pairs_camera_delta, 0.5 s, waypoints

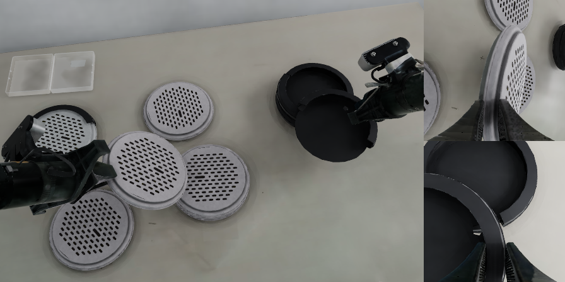R 286 -67 736, -24 6 97, 88 -40 24, 19. L -169 53 619, 50 0 87, 71 -57 -41, 14. Camera 709, 0 -51 -86

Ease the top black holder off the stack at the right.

R: position x=-10 y=+70 z=-7 rotation rx=-0.3 ry=+0.1 rz=+0.8 grip=-19 | L: position x=+58 y=-9 z=-10 rotation rx=+2.5 ry=-0.2 rz=-6.6 grip=-14
